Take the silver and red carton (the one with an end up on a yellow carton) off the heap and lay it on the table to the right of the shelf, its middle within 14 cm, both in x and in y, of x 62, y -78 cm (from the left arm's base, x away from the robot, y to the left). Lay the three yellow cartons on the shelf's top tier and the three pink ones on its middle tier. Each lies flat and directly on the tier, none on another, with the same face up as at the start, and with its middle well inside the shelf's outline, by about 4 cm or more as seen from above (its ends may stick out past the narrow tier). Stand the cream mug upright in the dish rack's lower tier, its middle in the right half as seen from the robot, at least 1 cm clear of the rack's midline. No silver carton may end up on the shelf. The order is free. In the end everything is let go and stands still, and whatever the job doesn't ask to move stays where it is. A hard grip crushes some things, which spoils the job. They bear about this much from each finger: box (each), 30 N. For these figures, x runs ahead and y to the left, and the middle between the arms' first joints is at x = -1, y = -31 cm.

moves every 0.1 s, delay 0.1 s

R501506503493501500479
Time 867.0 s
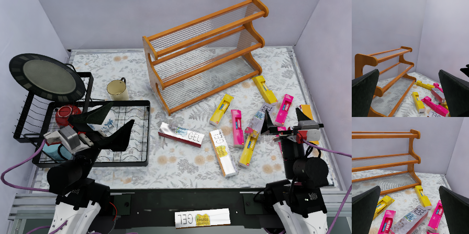C560 R582665348495468595600493503090 L465645336552442563571488430091

R502512506485502500479
R502517508478504501484
R503517508475505502500
R503518507475506504500
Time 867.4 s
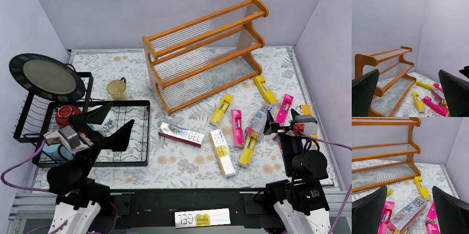C560 R582670351496485599600491503070 L465645336552442563571488430091

R505520505475507504500
R506519504475508505500
R504518503476508505500
R502518502476508505500
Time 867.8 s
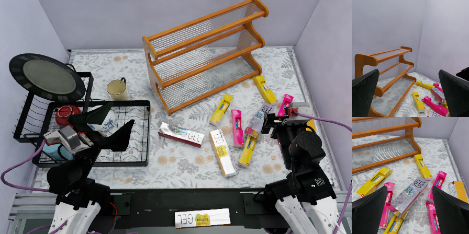C560 R582676353501512599600493499070 L465645336552442563571488430091

R500518501476509506500
R500517500477510506500
R499516499477511506500
R499515499479511506500
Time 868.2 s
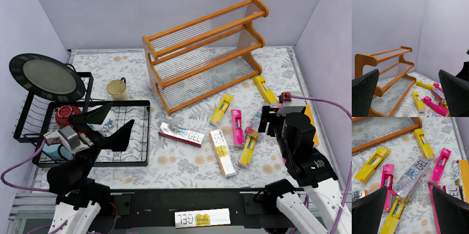C560 R581683354506537593600495495070 L465645336552442563571488430091

R499512498482510506500
R500508497486509506500
R501502497492507505500
R500498497494507505500
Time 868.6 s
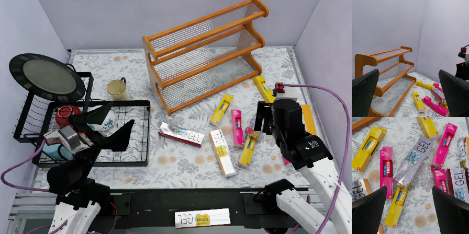C560 R580689354511555583599496490070 L465645336552442563571488430091

R499497499494507504500
R497498500493507504500
R497501501491507504500
R498500500494506503500
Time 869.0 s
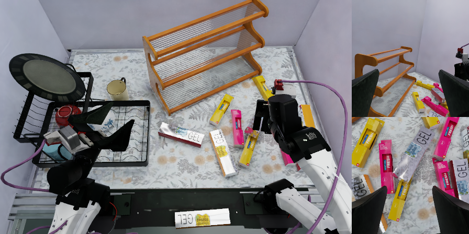C560 R579691354512563577599498486070 L465645336552442563571488430091

R500496499497505503500
R501492499501504503500
R501489500503503503500
R500488501504502502500
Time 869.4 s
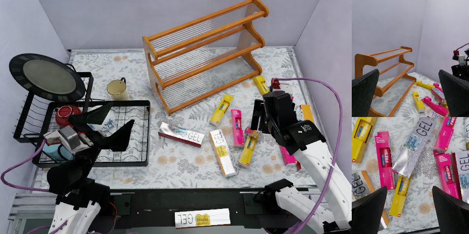C560 R579694353514567572599497484070 L465645336552442563571488430091

R500488501504502502500
R500489502503502502500
R501493501
R501498501
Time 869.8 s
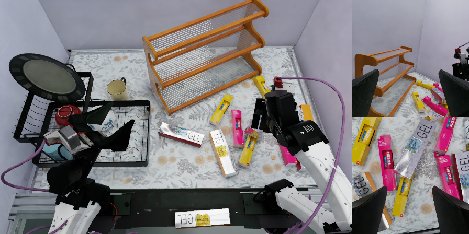C560 R579691354513566574598500482070 L465645336552442563571488430091

hold
R502502500
R502502500
R501502500
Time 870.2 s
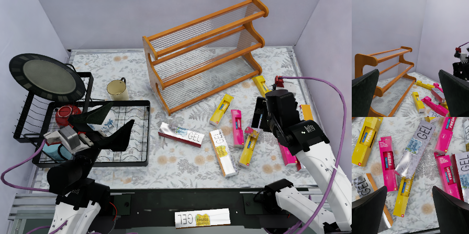C560 R579690354514565575598500482070 L465645336552442563571488430091

hold
hold
hold
hold
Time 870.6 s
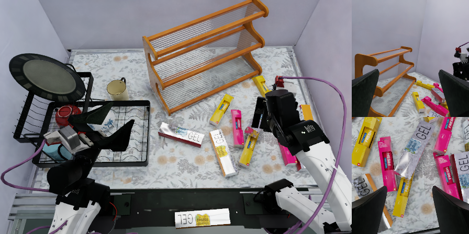C560 R579690354514565575598500481070 L465645336552442563571488430091

R503510509495506501500
R507518519490512502500
R510526528486518504500
R512529533485521505500
R510525530488520507500
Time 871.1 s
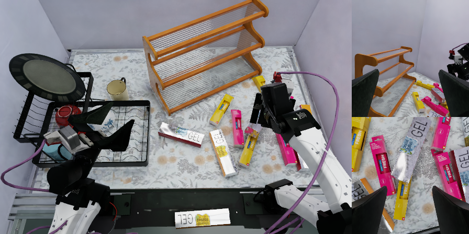C560 R582699360524576561595496468070 L465645336552442563571488430091

R508517525493518508500
R506510522496516508500
R502506514498511507500
R500507512497509506500
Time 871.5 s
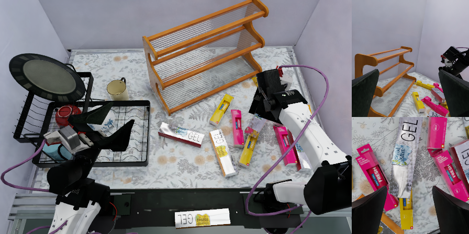C560 R585704367531581549588496453070 L465645336552442563571488430091

R499507509497507506500
R500506510497507506500
R501507507497506506500
R501506506497506506500
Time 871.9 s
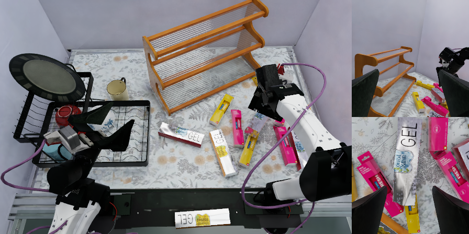C560 R586707370532583545585497447070 L465645336552442563571488430091

R500506505497505505500
R499506506497505505500
R499506505496504505500
R499504502497503504500
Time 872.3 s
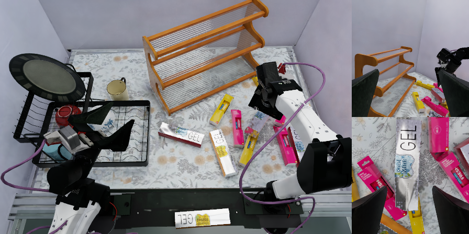C560 R586709372532585542582497443070 L465645336552442563571488430091

R499502500498502504500
R498500498499501503500
R498500498499501503500
R498500498499501503500
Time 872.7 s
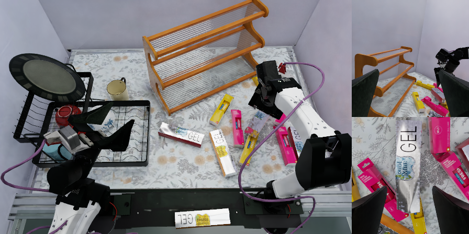C560 R586709373532586541581497442070 L465645336552442563571488430091

R498500498499500503500
R499499498
hold
hold
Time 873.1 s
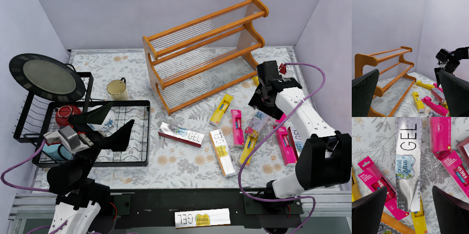C560 R586709372530587539581499441070 L465645336552442563571488430091

hold
hold
hold
hold
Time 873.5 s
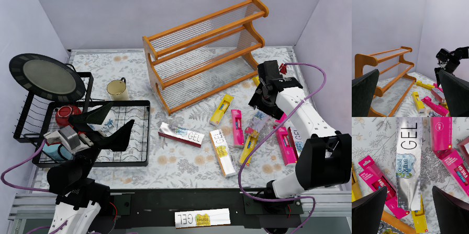C560 R586709372529587539581499441070 L465645336552442563571488430091

R500502501500500499492
R500505501500500499492
R500508501500500500494
R500511502
R500514502
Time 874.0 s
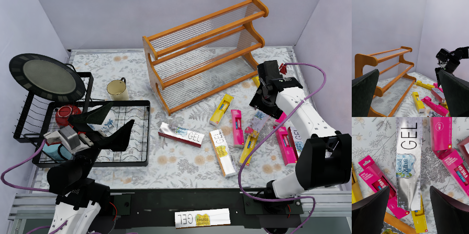C560 R586709372529587539581499441062 L465645336552442563571488430091

R500517502
R500520500
R500521500
R500522500
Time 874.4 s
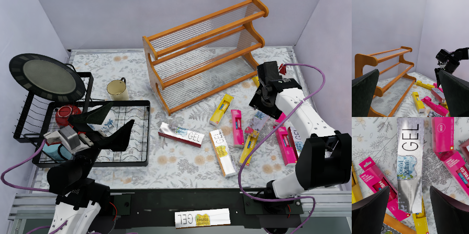C560 R586711373529587540581500441062 L465645336552442563571488430091

R500522500
R500522500
R500521500
R500521500
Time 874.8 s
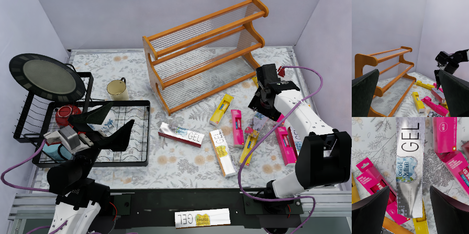C560 R586714373529587540581500441062 L465645336552442563571488430091

R500521500
R500521500
R500521499
R500522499
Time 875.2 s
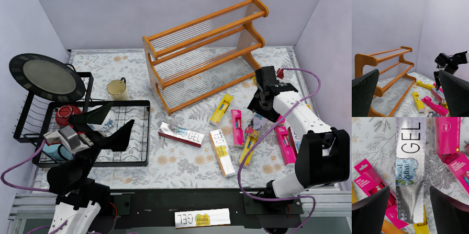C560 R586717373529587540581500441062 L465645336552442563571488430091

R500522498
R500522499
R500519499
R500519499
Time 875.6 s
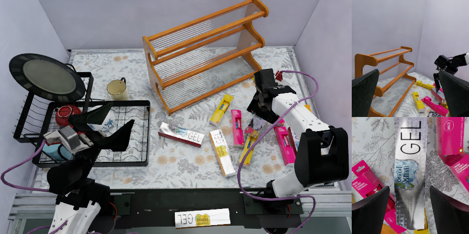C560 R586720373529587540581500441062 L465645336552442563571488430091

R500519499
R500521498
R500522497
R500519497
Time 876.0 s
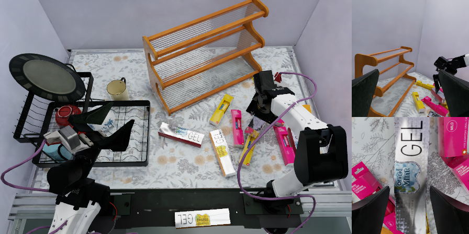C560 R586723374529587540581500441062 L465645336552442563571488430091

R500515498
R500512498
R500511498
R500512497
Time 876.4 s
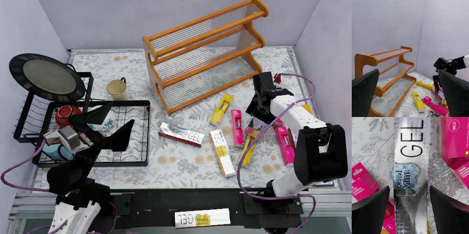C560 R586723374529587541581500441062 L465645336552442563571488430091

R500512496
R500511496
R500506498
hold
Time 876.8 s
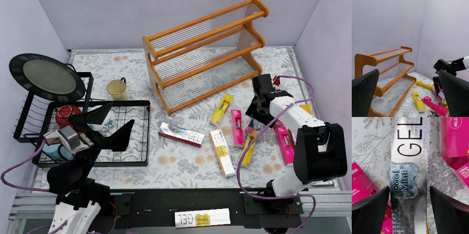C560 R586727373529587539581499441062 L465645336552442563571488430091

hold
hold
hold
hold
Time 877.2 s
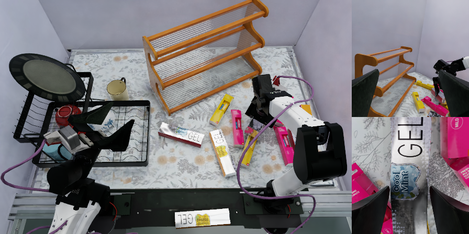C560 R586726373529587539581499441062 L465645336552442563571488430091

R500500499500500500494
R500499499500500500494
R500499499500500500487
R500499499500500500487
R500499499500500500487
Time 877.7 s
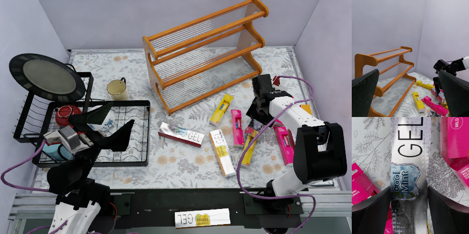C560 R586726373529587539581499441050 L465645336552442563571488430091

R500499499500500500487
R500481499500500500487
R500463499500500500487
R506456511501497499487
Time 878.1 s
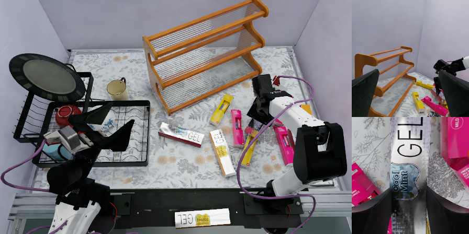C560 R586726372529588538581498441047 L465645336552442563571488430091

R512452526504495499494
R518457536505492498494
R523471540504490497494
R523484542502487497504
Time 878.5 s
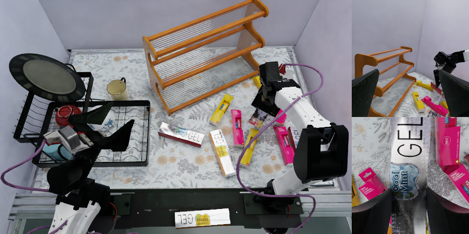C560 R590713381529586543582501443047 L465645336552442563571488430091

R523492543501485497500
R517491539503487498500
R517487545507486498500
R518484549509486498500
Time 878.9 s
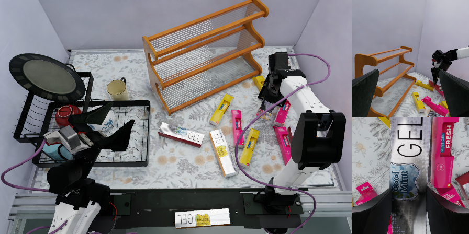C560 R596716388525588541587498451047 L465645336552442563571488430091

R521484556510485498500
R520485550510488497500
R520487550510487497500
R519487549510486497500
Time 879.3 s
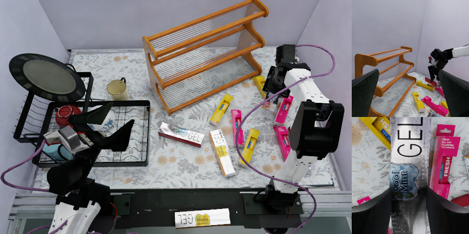C560 R602716399522586545591498459047 L465645336552442563571488430091

R523486556511485498500
R521486550511487498500
R522487549511487497500
R521487549511486497500
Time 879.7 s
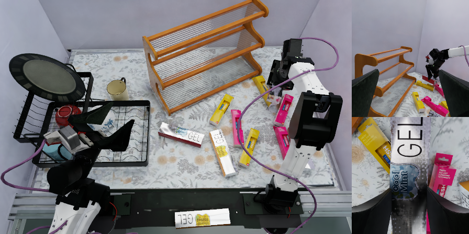C560 R608718409518585549594500467047 L465645336552442563571488430091

R523487556512484497500
R521486550512486497500
R522489548512486498500
R522490547512486498500
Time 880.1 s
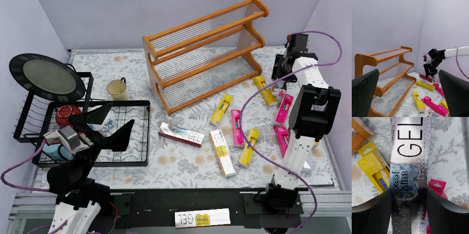C560 R614720420513583554597500477047 L465645336552442563571488430091

R524490554513484498500
R521490547512486498500
R520496543511487498500
R517499538510487498500
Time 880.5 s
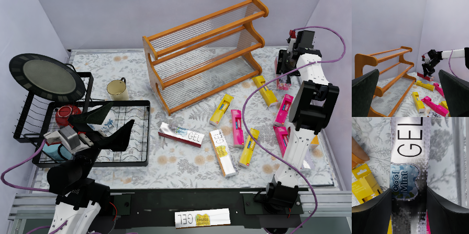C560 R621723431507581559599501486047 L465645336552442563571488430091

R515499539510487498500
R514499535510488498500
R510500525509491498500
R506498518508493498500
